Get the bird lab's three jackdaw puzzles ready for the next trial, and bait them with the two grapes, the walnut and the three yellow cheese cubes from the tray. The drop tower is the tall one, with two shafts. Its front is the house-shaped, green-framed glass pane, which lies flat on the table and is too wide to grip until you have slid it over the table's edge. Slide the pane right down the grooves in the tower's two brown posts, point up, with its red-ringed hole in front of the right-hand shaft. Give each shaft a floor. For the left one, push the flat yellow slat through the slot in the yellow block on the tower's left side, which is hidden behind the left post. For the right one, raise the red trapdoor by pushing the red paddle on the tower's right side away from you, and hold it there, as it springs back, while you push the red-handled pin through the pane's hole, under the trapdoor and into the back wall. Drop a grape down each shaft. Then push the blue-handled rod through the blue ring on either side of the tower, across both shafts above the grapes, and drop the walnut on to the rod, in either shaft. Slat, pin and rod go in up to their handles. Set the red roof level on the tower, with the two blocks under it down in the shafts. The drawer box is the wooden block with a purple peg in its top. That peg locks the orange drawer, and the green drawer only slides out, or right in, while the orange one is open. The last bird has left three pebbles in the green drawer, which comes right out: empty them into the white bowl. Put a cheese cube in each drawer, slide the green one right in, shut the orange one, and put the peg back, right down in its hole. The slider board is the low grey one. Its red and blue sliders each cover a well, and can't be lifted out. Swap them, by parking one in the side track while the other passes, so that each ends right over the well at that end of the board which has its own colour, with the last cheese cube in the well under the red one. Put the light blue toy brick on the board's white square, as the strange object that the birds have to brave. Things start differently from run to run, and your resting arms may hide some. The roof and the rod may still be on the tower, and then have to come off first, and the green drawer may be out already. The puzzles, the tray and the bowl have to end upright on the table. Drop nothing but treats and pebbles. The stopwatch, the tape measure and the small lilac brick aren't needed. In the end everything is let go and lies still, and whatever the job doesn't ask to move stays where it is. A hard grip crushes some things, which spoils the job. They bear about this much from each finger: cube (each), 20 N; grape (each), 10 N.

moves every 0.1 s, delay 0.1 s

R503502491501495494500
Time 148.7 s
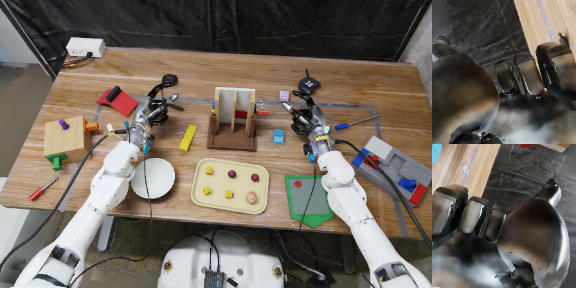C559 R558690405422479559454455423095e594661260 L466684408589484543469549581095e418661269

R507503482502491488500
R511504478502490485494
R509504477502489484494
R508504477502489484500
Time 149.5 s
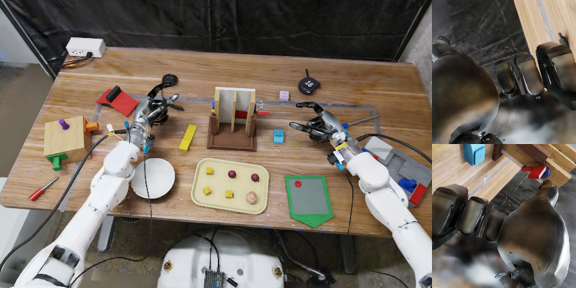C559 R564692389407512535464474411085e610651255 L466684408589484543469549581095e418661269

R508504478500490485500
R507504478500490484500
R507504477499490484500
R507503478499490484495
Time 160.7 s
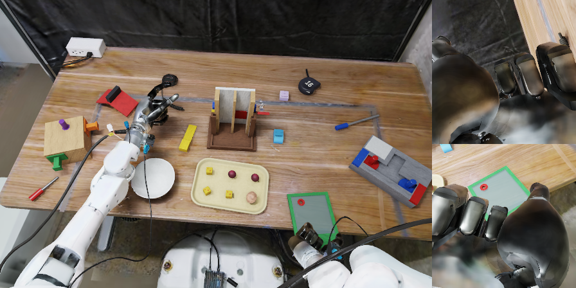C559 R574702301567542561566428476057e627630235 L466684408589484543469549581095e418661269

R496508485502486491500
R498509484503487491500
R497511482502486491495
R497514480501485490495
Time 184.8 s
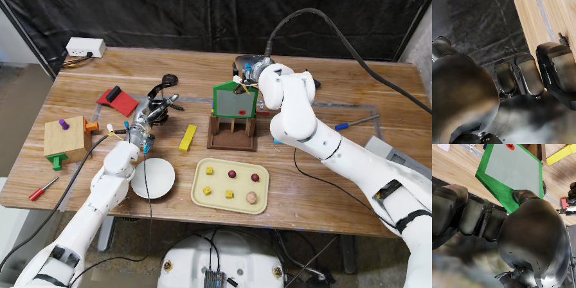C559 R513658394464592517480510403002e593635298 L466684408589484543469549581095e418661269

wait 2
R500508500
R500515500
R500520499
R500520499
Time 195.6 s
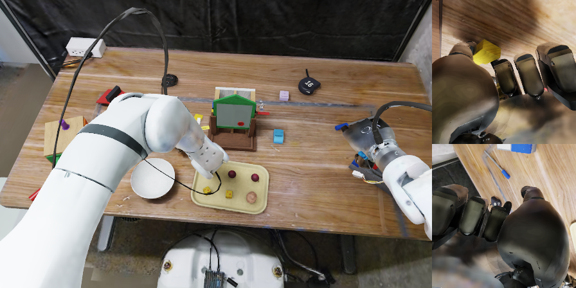C559 R590663346523593527511526404028e628623221 L479721395517590540407501537027e472597319

L499501498500500500477
L499501498500500500477
L499501499499500500477
hold
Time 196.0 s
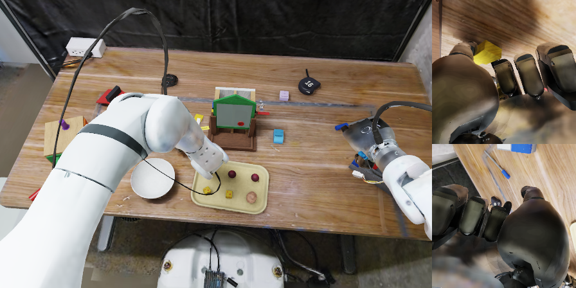C559 R590663346523593527511526404028e628623221 L478721394517590540407501537027e472596320

hold
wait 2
L500486499496501499490
L499471499493501497490
L499469504495505497490e479462505
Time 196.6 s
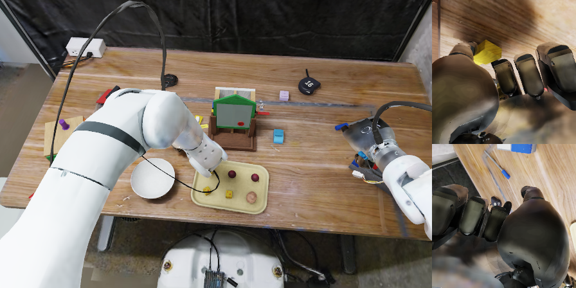C559 R590663346523593527511526404028e628623221 L478718392518593533408505538027e469592320

L499475509498509497490e476472505
L497485503497508497490
L497487502497509498490
L494486507501514498490
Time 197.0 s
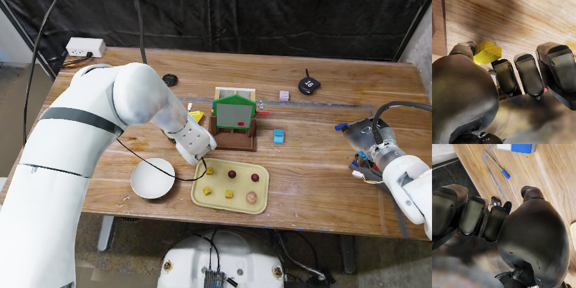C559 R590663346523593527511526404028e628623221 L477711394525593526413509548027e462582322

L490487508504517498490e469487502
L487492504503514499490e468493502
L489495502502509499490
L495495502503509499490
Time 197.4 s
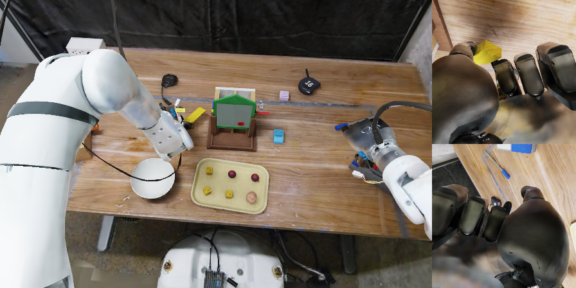C559 R590663346523593527511526404028e628623221 L475708396532592523425509566027e453578323

L495495503503509499490e475501500
L491495504504513499490e465503499
L490494505506515498490
L489495504506516498490
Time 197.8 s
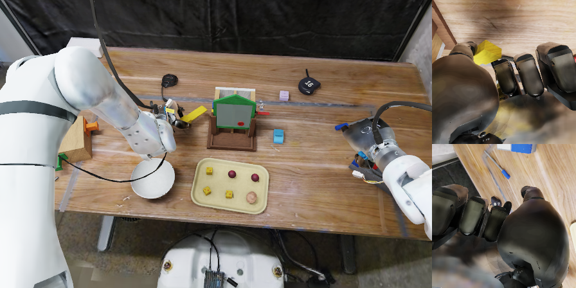C559 R590663346523593527511526404028e628623221 L473706398538590522439506579027e443578323

L487496504505517500490e467506495
L485495506503517500490e462507493
L485493509502516499490
L488492509503518498490
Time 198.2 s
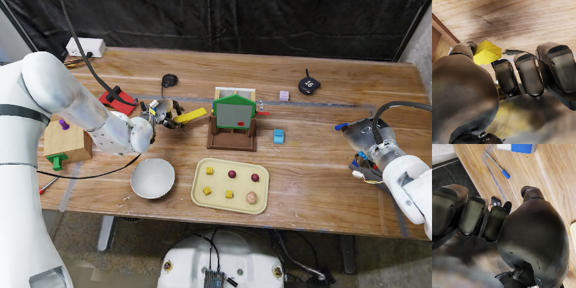C559 R590663346523593527511526404028e628623221 L470704398544589515463503593027e431581321

L486492509502518499490e469514490
L485494509501517499490
L489490512502518498490
L492491511503519498490
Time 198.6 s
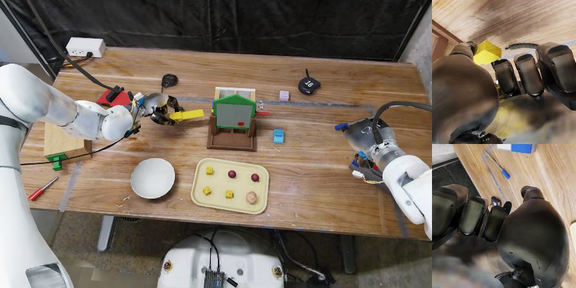C559 R590663346523593527511526404028e628623221 L466701400549587501494503600027e420588318

L490494510502518499490e485540492
L497499507502512499490e487533492
L504497511503504498490
L512498505501504498490
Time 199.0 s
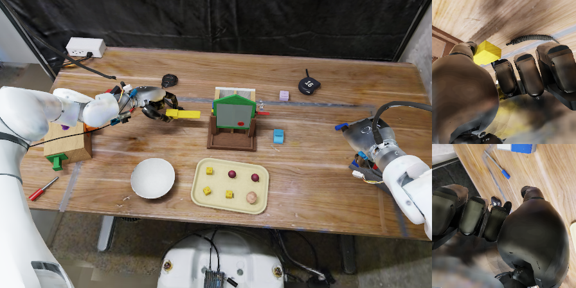C559 R590663346523593527511526404028e628623221 L464701402549587494511501599027e416597316

L511500502500504499490
L509501503501504500490e498514497
L508500502501504500490e497513496
L506495506
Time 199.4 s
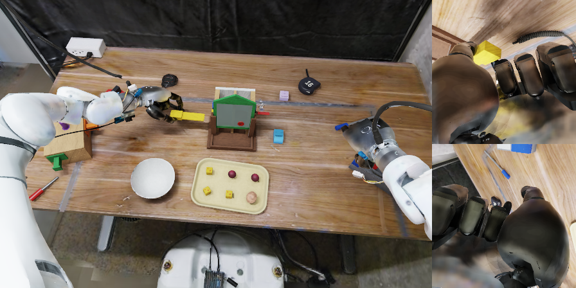C559 R590663346523593527511526404028e628623221 L467703401548587490518502598027e417602316

L504495505
L502498502
L501498501
L502498501
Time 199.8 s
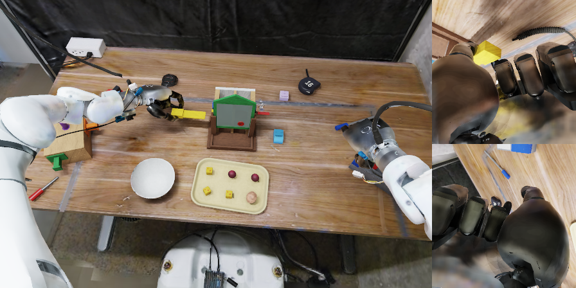C559 R590663346523593527511526404028e628623221 L468702402549587491518501598027e417604316

L501498501
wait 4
L502500500500499500490
L504499500
L504499499500498500490
L503499499499497501490
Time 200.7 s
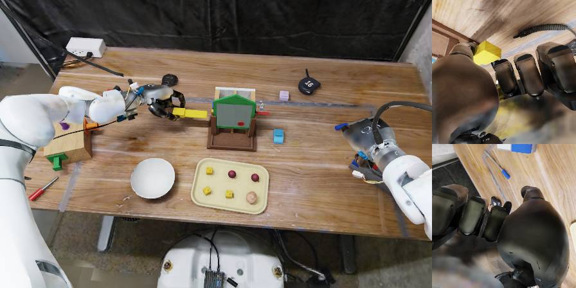C559 R590663346523593527511526404028e628623221 L469701403549587492517500599027e417602316

L503499498
L504498498500498500490
L503500499e494496497
L504501498e495499497
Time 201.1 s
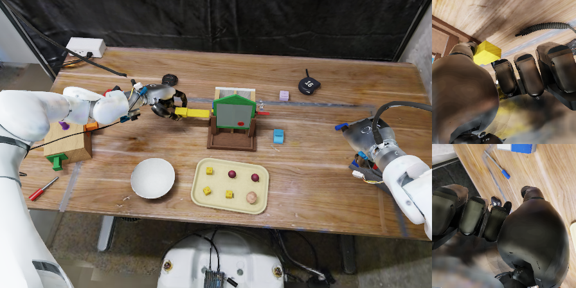C559 R590663346523593527511526404028e628623221 L471701402548587493514501599027e416599316

L506499500
L507501498
L506501499
L507500500
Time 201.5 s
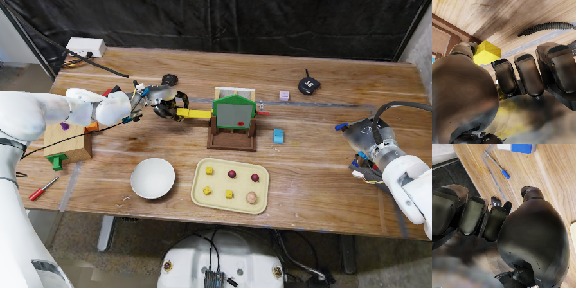C559 R590663346523593527511526404028e628623221 L472701402548587493514501599027e415599316

L505499500
L503499500
L502499499
hold
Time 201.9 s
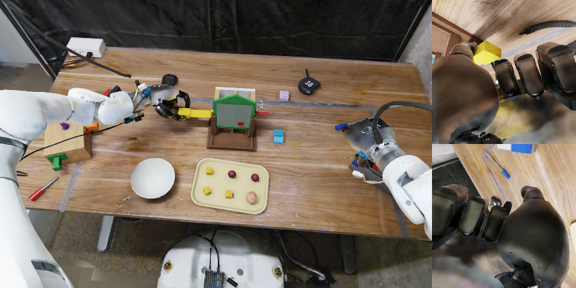C559 R590663346523593527511526404028e628623221 L474701402548587493513501599027e416598316

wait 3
L507500499
L513500499
L517500499
L517500499
L517500499
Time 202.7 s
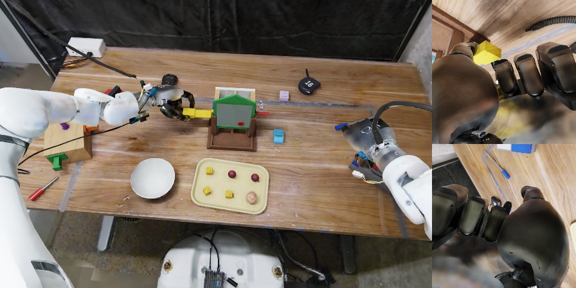C559 R590663346523593527511526404028e628623221 L478701402549587493513501599027e417597317

L517500499
L517500499
L516499499
L511499499
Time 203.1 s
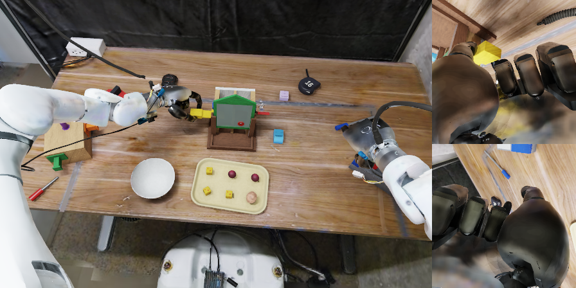C559 R590663346523593527511526404028e628623221 L484701401549587493513501599027e419596318

L510499499
L511500499500500501490
L510500499
L508499499
